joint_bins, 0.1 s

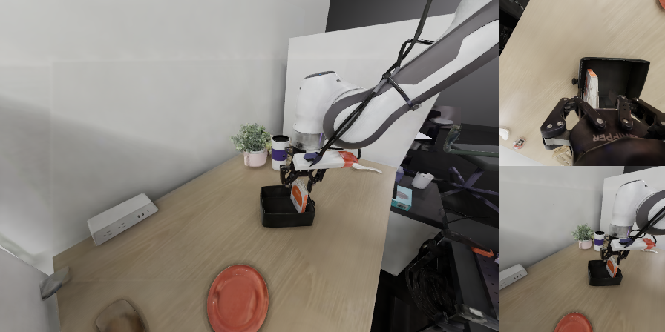R joints 2 29 7 -108 -4 137 58, 630 94 92, -1 2 -100, 74 67 1, 67. Camera 485 521 463, 55 -65 -53, -78 -63 -4

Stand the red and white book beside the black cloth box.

128 128 128 128 128 128 128 76
